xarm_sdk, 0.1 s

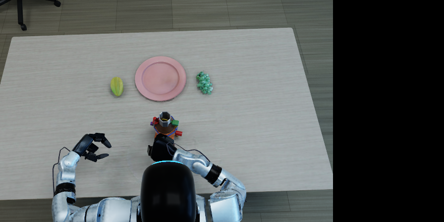R 246 22 111, 26 -1 -96, 1 100 -1, 16, tips -51 70 118, -48 92 125, -62 41 42. L 227 229 140, -19 -86 -47, 98 -21 -2, 22, tips 6 73 131, 6 98 128, 45 43 58. Camera -10 0 1082, 38 0 -92, -4 -100 -1
right.set_servo_cartesian([245.8, 22.2, 110.5, -179.6, 15.2, 179.3])
right.set_gripper_position(142)
right.move_thumb(-51.2, 70.3, 118.3)
right.move_index(-47.8, 92.2, 125.1)
right.move_middle(-62.2, 40.8, 41.9)
left.set_servo_cartesian([227.4, 229.5, 139.9, -177.0, 62.1, 80.7])
left.set_gripper_position(197)
left.move_thumb(5.7, 72.6, 131.3)
left.move_index(5.5, 98.3, 127.9)
left.move_middle(45.5, 42.9, 58.3)

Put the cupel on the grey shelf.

right.set_servo_cartesian([253.4, 20.9, 117.3, -180.6, 16.3, 178.1])
right.set_gripper_position(0)
right.move_index(-47.9, 92.3, 125.1)
right.move_middle(-62.2, 40.8, 41.8)
left.set_servo_cartesian([227.5, 229.5, 140.0, -177.3, 62.1, 80.5])
left.set_gripper_position(251)
left.move_thumb(5.6, 73.2, 131.1)
left.move_index(5.5, 98.1, 127.8)
left.move_middle(45.4, 42.9, 58.2)
